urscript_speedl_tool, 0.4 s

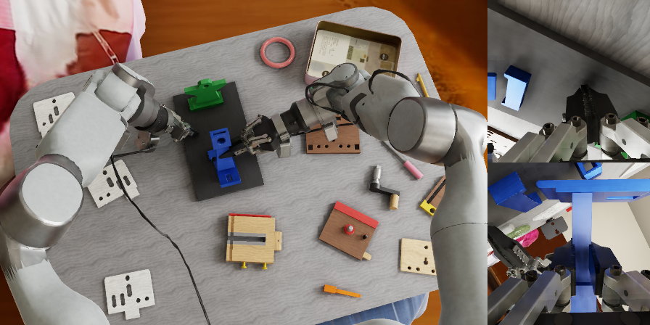R -45 1145 415, -90 23 -36, 22 -47 -86, 14. L -109 1202 484, 46 88 14, -65 23 72, 0. Camera 1254, 0 95 33, 100 0 0

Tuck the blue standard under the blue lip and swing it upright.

speedl(in_tool([0.012, -0.018, 0.003, -0.01, 0.02, -0.03]), a=5) # right
rq_move(255) # right
speedl(in_tool([0.000, 0.000, 0.000, 0.00, 0.00, 0.00]), a=5) # left
rq_move(254) # left
